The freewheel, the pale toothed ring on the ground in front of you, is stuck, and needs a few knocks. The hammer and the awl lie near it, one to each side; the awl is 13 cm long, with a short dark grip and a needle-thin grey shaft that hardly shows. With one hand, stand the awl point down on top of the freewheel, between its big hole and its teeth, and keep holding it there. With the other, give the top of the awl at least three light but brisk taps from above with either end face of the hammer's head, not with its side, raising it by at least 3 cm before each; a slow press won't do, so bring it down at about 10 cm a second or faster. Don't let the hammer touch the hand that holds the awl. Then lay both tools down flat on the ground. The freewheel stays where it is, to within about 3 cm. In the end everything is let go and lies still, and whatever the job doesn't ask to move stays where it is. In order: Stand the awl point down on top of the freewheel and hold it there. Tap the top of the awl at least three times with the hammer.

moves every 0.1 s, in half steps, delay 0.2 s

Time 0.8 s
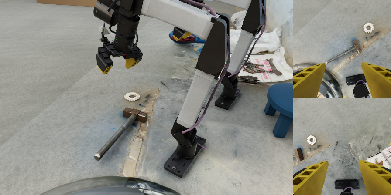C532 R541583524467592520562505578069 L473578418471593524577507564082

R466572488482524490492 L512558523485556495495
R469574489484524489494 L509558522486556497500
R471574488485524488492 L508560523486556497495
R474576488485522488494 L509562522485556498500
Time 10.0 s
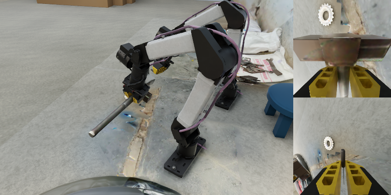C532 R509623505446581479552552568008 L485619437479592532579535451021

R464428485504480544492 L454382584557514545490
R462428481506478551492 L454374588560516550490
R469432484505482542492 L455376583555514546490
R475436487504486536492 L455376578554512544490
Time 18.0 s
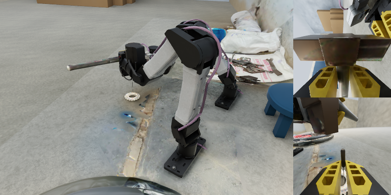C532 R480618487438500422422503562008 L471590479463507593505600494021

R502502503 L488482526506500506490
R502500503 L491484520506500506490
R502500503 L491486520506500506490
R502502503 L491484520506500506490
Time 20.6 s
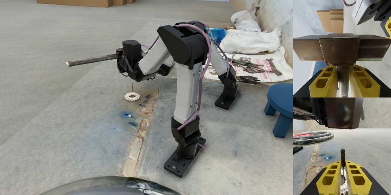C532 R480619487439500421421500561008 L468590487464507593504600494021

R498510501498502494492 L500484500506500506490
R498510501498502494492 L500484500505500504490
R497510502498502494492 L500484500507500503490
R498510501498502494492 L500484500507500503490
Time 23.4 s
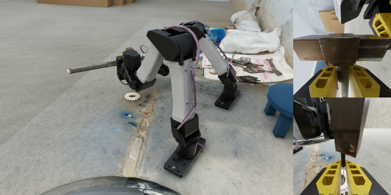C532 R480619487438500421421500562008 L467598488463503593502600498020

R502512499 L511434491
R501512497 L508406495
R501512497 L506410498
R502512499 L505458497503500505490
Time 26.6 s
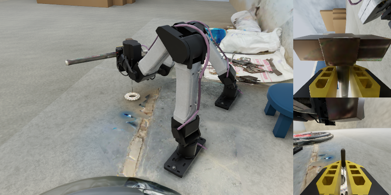C532 R480620487438500422422501562008 L467588487463502593503600499020

R503510498 L507570493
R503512498 L509508492503500508490
R503512498 L511476491
R503510498 L511462491
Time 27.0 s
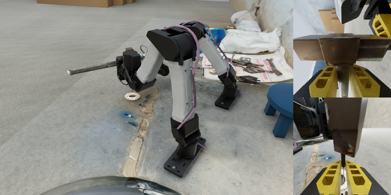C532 R479620487438500422422502562008 L467599488463503593504600499021

R503512498 L511462491
R503512498 L509450492
R502512496 L507444496502500506490
R502512496 L505442497502500506490
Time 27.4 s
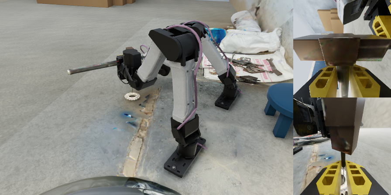C532 R479620487438500422422502562008 L468597487463505593505600497021

R503512498 L505440497503500508490
R503510498 L508442497503502508490
R503510498 L508446497503502508490
R502512496 L508450497503502508490
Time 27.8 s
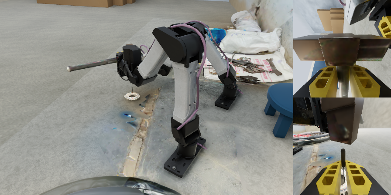C532 R479620487438500422422502562008 L468594487463506593505600496021

R503512498 L507450496503500508490
R503512498 L507450496503500508490
R503512498 L507452496504500510490
R503510498 L507454496505500508490
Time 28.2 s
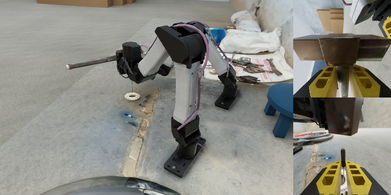C532 R479620487438500422422502562008 L468592487463507593506600495021

R503512498 L508458497505502508490
R503512498 L508458497505502508490
R502510496 L508458497506502510490
R502510496 L505456497506500510490
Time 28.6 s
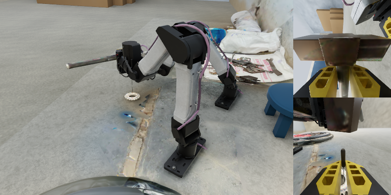C532 R480620487438500422422502562008 L468591487463507593506600495021

R503512498 L505458497506500510490
R503512498 L504468500505500508490
R503512498 L503484501
R503512498
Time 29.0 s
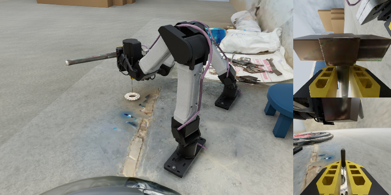C532 R480620487438500422422502562008 L468587486463504593503600496021

R503512498 L500510500
R503512498 L500510500
R503510498 L500510500
R503512498 L500510500
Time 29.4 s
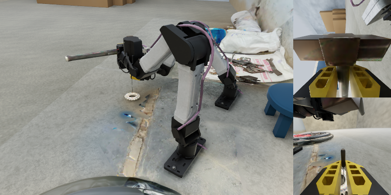C532 R480620487438500422422502562008 L469584487463502593501600498021

R502512496 L500510500
R502512496 L500510500
R503510498 L500510500
R503512498 L500510500
R503512498 L500510500
R503490498 L504502488
R503468498 L508492479
R508464502496506490492 L511496462497498495490
R516460506493512481492 L515496448493498493490
R524458508489516476492 L514500447490494488490
R527456513486518474492 L507506448485492481490
R528454518486520474492 L506520454481490477490
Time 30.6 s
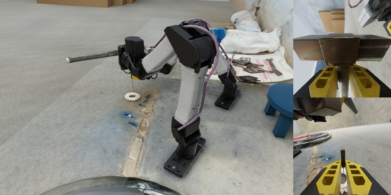C532 R480620488434502425426509566008 L470585484463505593502600496021

R526450519486522474492 L504536455477490472490
R523446521488524474492 L502546454475488468490
R519434523492524479492 L501548452474486467490
R516430525494526483492 L501546452474484467490
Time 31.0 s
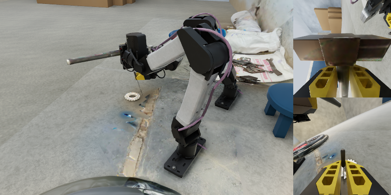C532 R485622490427512433440534572008 L473582478462512592508599491021

R519432526494526483492 L503538453475486468490
R519440526495526482492 L503532453475486468490
R519440526495526482492 L502524454478486469490
R517440527497526481492 L503518456479484471490
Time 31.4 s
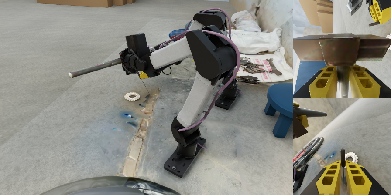C532 R490623493422525443461552576008 L474590472459529586522595478021

R519442526497526481492 L503512456479484471490
R519446526497526481492 L506514454478484469490
R517446527497526481492 L508520452475484468490
R515444528499526479492 L510526449474484467490
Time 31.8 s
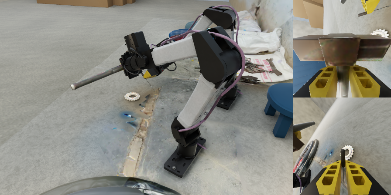C532 R495624496422542454489563577008 L475596465458547578537587468021

R510440531502526480492 L514534447471484466490
R505434535504526483492 L516538443470482464490
R504432536506526484492 L518540442469482463490
R504436536505526482492 L519542443468482461490
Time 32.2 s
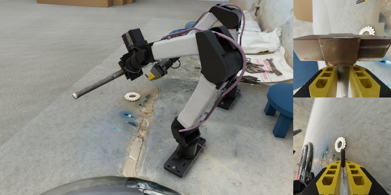C532 R502628499429560463516566574008 L475599459459561568550577461021

R504438536505526482492 L519548443467482462490
R504440536508526483492 L520556442464484459490
R504444536510526482492 L523568438461484456490
R504446536510526482492 L528574435459482455490
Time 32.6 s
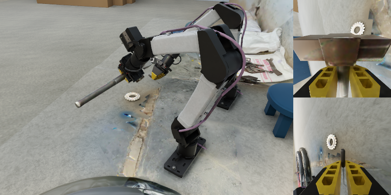C532 R508630502441575471541559569008 L476602453461573556561566457021

R502448537512524481492 L531574433459482455490
R501456535510524479492 L535574433458484453490
R503468534511524476492 L534572431458484453490
R503478531512524474492 L538574429456484452490
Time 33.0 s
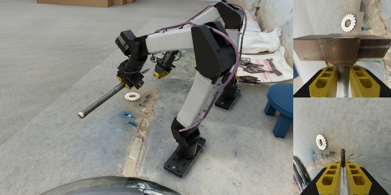C532 R513630507455587480562546564008 L476609447467584542573551454021

R505482530513522473492 L543576426456484452490
R500484531514522474492 L548582422452484450490
R501486532514520474492 L552584417451484448490
R498490530517518478492 L555582418452486450490
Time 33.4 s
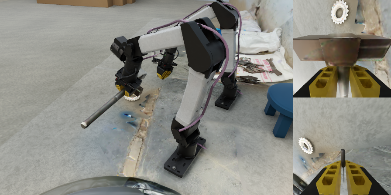C532 R519634510477596487578527557008 L476617442475593528581536455021

R494490528515516483492 L557574421456488452490
R487486525515512490492 L559564425459490455490
R479480523513510499492 L562554430463492457490
R471480521511506507492 L563550432467494459490
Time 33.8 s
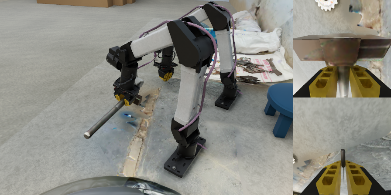C532 R524638513496600492585508552008 L475625438482597516587523456021

R467480519510504512492 L564544433469496463490
R463482516510504515492 L565544435471496462490
R463482516509502518492 L567548434472498463490
R463484516509502518492 L569552433471498462490
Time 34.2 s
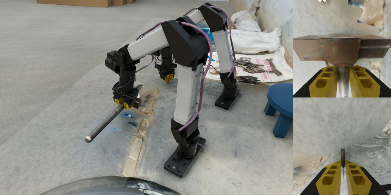C532 R527641514506600495587497549008 L475629436485598511589518458021

R463488516509502518492 L572554431471498462490
R462490515509502518492 L574554430470498460490
R461486513507502519492 L575548431470498460490
R459480514506502520492 L575544431471498462490
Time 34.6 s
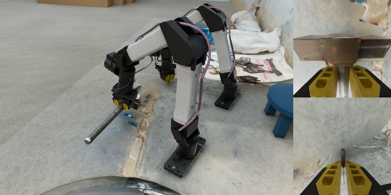C532 R528642515508600496588495548008 L474631436485598511589519459021

R458478512507500522492 L573540432471500462490
R458476512507500522492 L575538431471500462490
R458476512507500522492 L575538431471500462490
R461476510506500520492 L575538431471500462490
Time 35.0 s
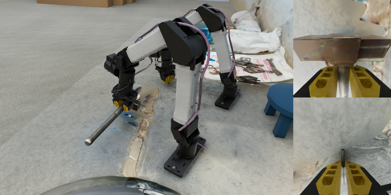C532 R528643515509599496588494548008 L474632436485598511589518459021

R468476509505500518492 L574534434472500463490
R474476504502500515492 L571524443476502466490
R481478503502500511492 L563512453479502471490
R487484501500500507492 L554506461482502476490
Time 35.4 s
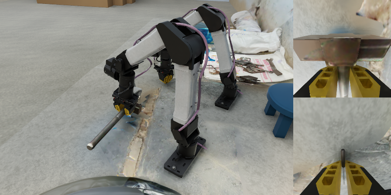C532 R526643516505600498588496548008 L476635434488599508590514460021

R493492500 L546504468486502478490
L541502472487502480490
L536502475488502481490
L529502479489500486490
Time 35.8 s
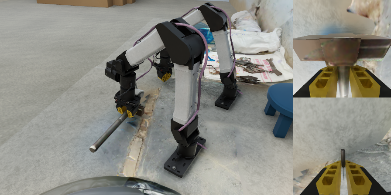C532 R523640517500600499588501547008 L479636431494600503591507459021

L520500483492500491490
L512498490494500494490
L507498493
L503498498
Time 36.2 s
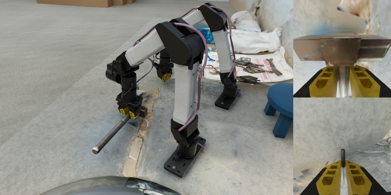C532 R523640517500600499588501547008 L482637429499600500591501458021

hold
hold
hold
L497498502
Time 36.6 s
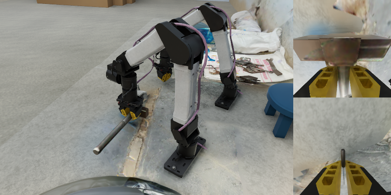C532 R523640517500600498588501547008 L483637428501600498591498458021

hold
L497498502
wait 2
R500510500 L498512501
R500522500 L498528501
R500528500 L500538500
R502536499 L501544497
R505538497 L504538495
R508538495 L506532494
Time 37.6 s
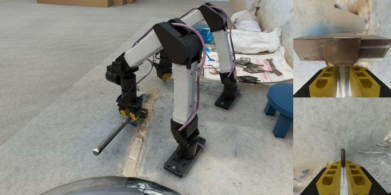C532 R522641517498600499588502547008 L482639428501600499591498458021

R507534496498500494516 L506522494500500500519
R511534495498500494516 L506516494500500500519
R511534495497500492513 L507514493500500500516
R513534494497500492500 L508514490
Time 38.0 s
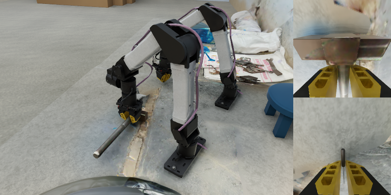C532 R522641517497600500588503547010 L482642429501600499591499458022

R513532494497500492500 L509514487
R513532494497500492500 L512514485
R513516494497500492510 L512502485496500498510
R507496496500500496511 L510486489496500498510
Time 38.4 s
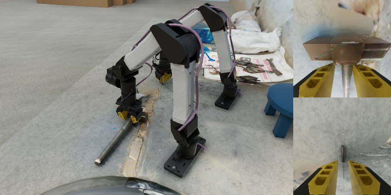C532 R522643517497600500588502547023 L482642430500600501591501458038

R503456498501500497514 L503452493497500499514
R502426499500500500509 L503426493496500498509
R498394501501500502508 L501404494496500498509
R499374503 L505396492496500498505
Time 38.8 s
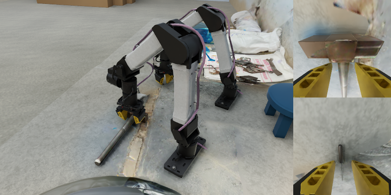C532 R523644516501600498588500548037 L483641429500600500591500458051

R503400501 L514430484494500494500
R510436496 L519466481490500492500
R516468495 L519492481489500490500
R513480494 L512500485491500494500
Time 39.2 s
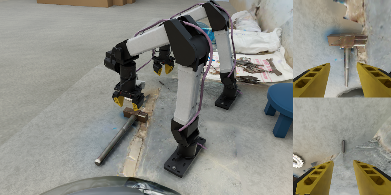C532 R521630517499600499588502548044 L481625430497600503591504458059

R506478498 L505498492495500496500
R501480502 L501498494
R498480504 L500498496
R493486504
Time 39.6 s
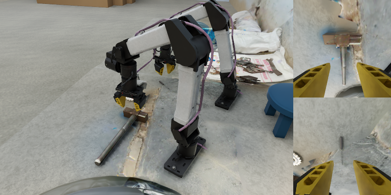C532 R523629516502600498588500548044 L483625429500600501591501458059

R495492503
L499504498
L499504498
L497504499
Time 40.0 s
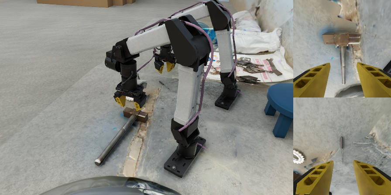C532 R523627516500600498588501548044 L483624428500600500591500458059

hold
hold
hold
hold
